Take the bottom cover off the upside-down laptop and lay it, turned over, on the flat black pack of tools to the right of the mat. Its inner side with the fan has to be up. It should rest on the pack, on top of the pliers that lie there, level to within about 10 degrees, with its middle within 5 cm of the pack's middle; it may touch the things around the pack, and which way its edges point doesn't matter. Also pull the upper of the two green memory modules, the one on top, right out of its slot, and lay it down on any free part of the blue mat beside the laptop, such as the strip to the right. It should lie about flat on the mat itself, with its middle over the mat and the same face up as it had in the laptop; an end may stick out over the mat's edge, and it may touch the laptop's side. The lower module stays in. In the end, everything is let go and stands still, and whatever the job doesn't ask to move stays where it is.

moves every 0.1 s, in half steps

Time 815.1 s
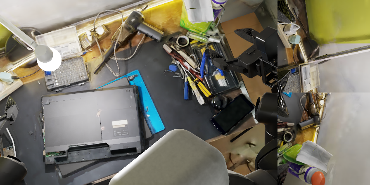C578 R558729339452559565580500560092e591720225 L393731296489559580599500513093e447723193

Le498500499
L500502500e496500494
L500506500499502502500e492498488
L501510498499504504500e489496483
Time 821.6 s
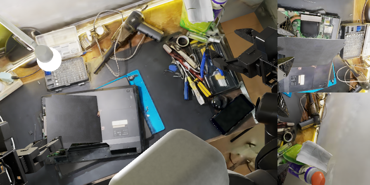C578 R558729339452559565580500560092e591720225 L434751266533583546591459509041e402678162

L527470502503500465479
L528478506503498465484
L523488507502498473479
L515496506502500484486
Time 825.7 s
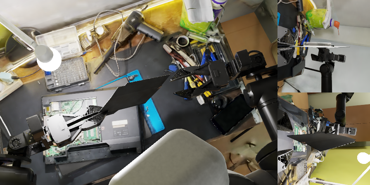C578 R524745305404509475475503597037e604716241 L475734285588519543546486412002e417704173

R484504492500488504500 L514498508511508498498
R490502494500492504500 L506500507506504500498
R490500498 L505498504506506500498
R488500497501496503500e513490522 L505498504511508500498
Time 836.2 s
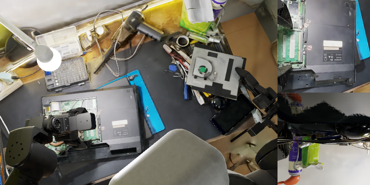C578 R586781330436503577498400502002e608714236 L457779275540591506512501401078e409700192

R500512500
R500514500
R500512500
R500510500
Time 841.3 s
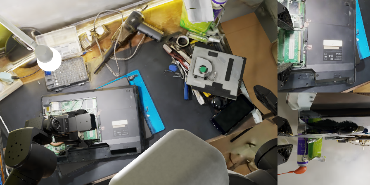C578 R602778313436502577499400501015e617707229 L457778275540591506512501401068e409700191

hold
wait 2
L518484514500496500500
L537468525500490500500
L558468538500490500500
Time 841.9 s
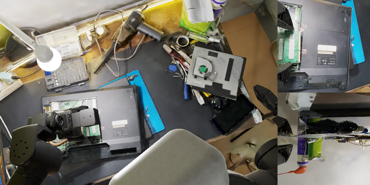C578 R602778313436502577499400501015e617707229 L461774279539592508517501402068e411702195

L564478540500492500500
L562482539
L560486539501496498500
L560492543500492500500
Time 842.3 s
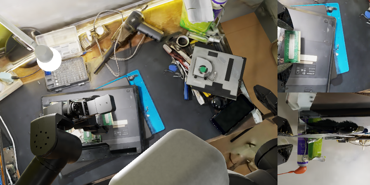C578 R602778313436502577499400501015e617707229 L472771287539592510523501403068e417706204

L564494544500494500500
L543496528
L540500529500496500500
L548504536497492501500
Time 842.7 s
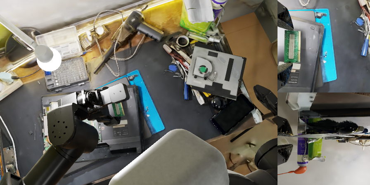C578 R602778313436502577499400501015e617707229 L482770294538592511527501404068e424709213

L564500544500494500500
L540500529
L538506528500496500500
L546514537499492502500
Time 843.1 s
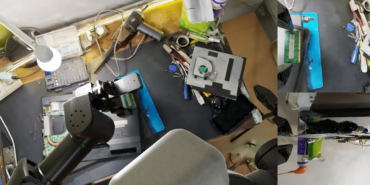C578 R602778313436502577499400501015e617707229 L491771301538592513531501405068e431711222

L562514546500494500500
L540510529
L525526518499496502500
L519540516499492502500
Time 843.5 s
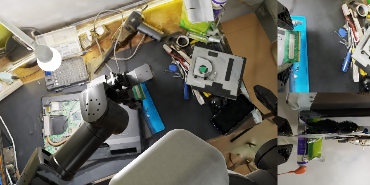C578 R602778313436502577499400501015e617707229 L498773307537592515534501406068e439711228

L523542511498494499500
L519536507498496499500
L511522504
L506518500500496500500
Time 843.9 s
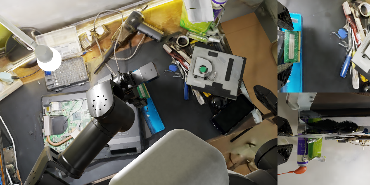C578 R602778313436502577499400501015e617707229 L501780310536592515537501407068e444713229

L503522499e497498501
L501522496498496499500e495496502
L494518498
L496516499499496502500
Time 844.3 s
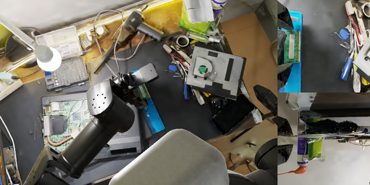C578 R602778313436502577499400501015e617707229 L502783310536592516540500408068e444712229

L499518497
L501518496
L499514497500498500500
L498512495
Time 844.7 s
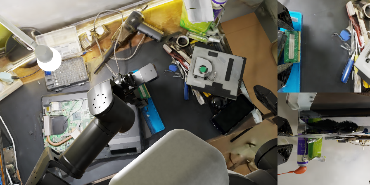C578 R602778313436502577499400501015e617707229 L502784310536592517541501409068e445713229

L498512493e495498502
L498512493e495496502
L497510492
L497510490
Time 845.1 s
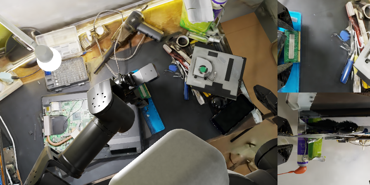C578 R602778313436502577499400501015e617707229 L502785311536592518541501409068e444713229

L497510490
L497510492
L497508492
L499514491
L502518490
L500500500500500500500
L500500500
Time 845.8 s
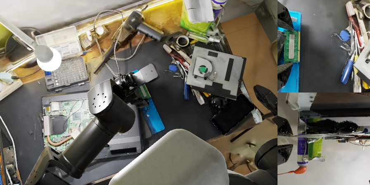C578 R602778313436502577499400501015e617707229 L502785311536592518541502409068e444713229

L500500500
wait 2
L505500504
L508500507497500501500
L506500507
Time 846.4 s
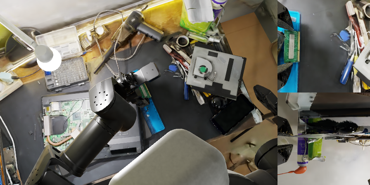C578 R602778313436502577499400501015e617707229 L503785311536592516541500409068e445712230

L503498503
L503494503
L503494503
L502494505
L502496505
L503496503
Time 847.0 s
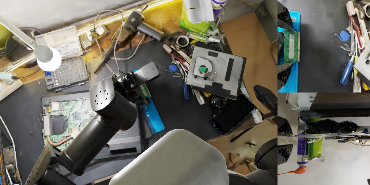C578 R602778312436502577499400501015e617707229 L503785311535592516541500409068e446712231

L504498501
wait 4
L499504502
L499510502
L498516499
L499516497
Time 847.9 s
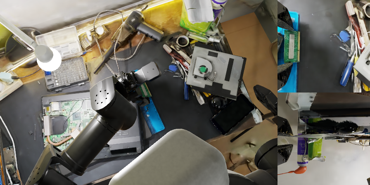C578 R602778313436502577499400501015e617707229 L503787312535592517541501409068e446712231

L500516496
L499514497
L497512497e491494505
L500500500
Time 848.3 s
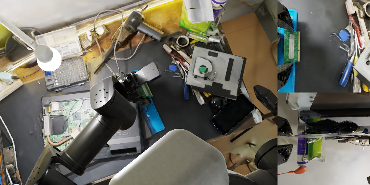C578 R602778313436502577499400501015e617707229 L504788312537591517541500409068e446712231

L500500500500500500500
hold
L501504496
hold
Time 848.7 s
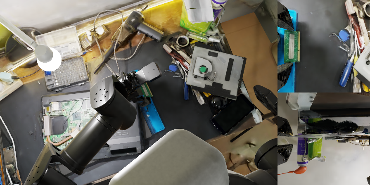C578 R602778313436502577499400501015e617707229 L504788312536592517541501409068e445712232

hold
hold
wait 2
L494500498
L491500496497498503500
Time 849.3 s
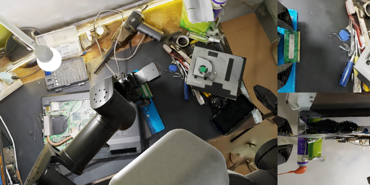C578 R602778312436502577499400501015e617707229 L504788312536592517541500409068e445712231

L493502497
L496502500
hold
hold
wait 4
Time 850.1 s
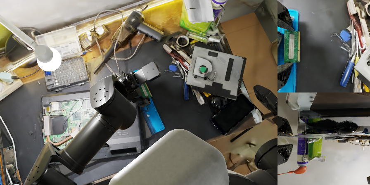C578 R602778312436502577499400501015e617707229 L504788312536592516542500409068e445711232

L498502499500500500514
L498502499500500500510
L498500499500500500507
hold
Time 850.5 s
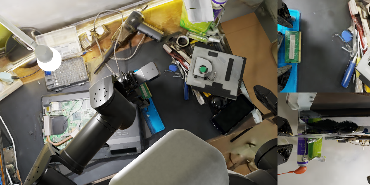C578 R602778312436502577499400501015e617707229 L503788312536592516542500409077e445711232

hold
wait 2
L500496500
L500492500
L498470499
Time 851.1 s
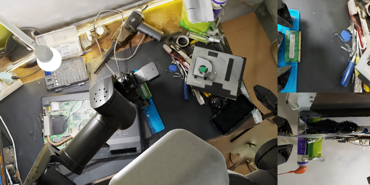C578 R602778312436502577499400501015e617707229 L503787311536592516542499409077e444711232

L496448500
L489428500
L483422495
L487450499e467478513
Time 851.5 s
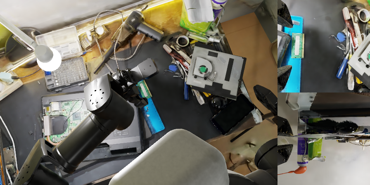C578 R602778312436502577499400501015e617707229 L501774310536592516542499409077e440708233

L494482504e483486511
L495498502
hold
hold
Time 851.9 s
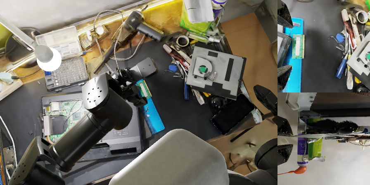C578 R602778312436502577499400501015e617707229 L500773310536592516542500409077e438707234

hold
hold
hold
hold
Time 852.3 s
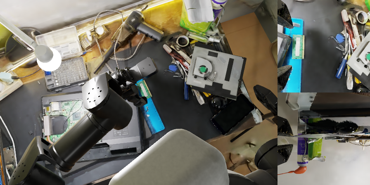C578 R602778312436502577499400501015e617707229 L500773311536592516542500409077e438707234

hold
hold
hold
hold
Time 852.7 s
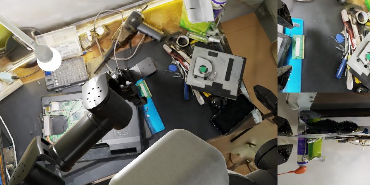C578 R602778312436502577499400501015e617707229 L500773311536592516542500409077e438707234

hold
hold
hold
hold
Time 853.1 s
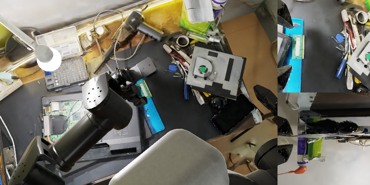C578 R602778312436502577499400501015e617707229 L500773311536592516542500409077e438707234

done
